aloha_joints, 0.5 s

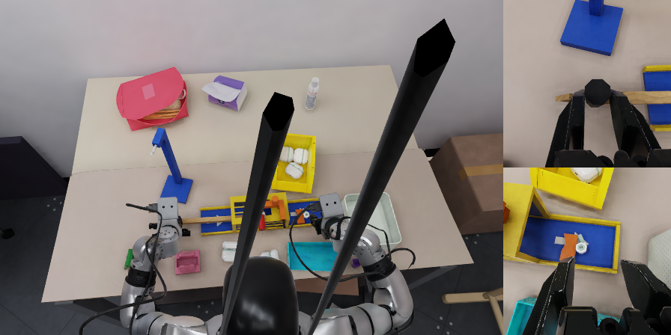R joints -29 -61 2 -21 100 64 -44, 311 -192 92, 64 9 -76, 17 -99 2, 41. L joints -31 46 3 -14 -90 72 56, 330 215 68, 70 7 -71, 3 -100 -7, 20. Camera -49 21 1004, 49 -3 -87, -5 -100 1
[-0.538, 0.795, 0.059, -0.245, -1.563, 1.260, 0.972, 0.24, -0.500, -1.067, 0.036, -0.375, 1.739, 1.117, -0.772, 0.50]

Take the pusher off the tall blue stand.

[-0.408, 1.105, 0.144, -0.069, -1.270, 1.161, 0.315, 0.09, -0.531, -1.043, 0.010, -0.348, 1.768, 1.171, -0.794, 0.52]
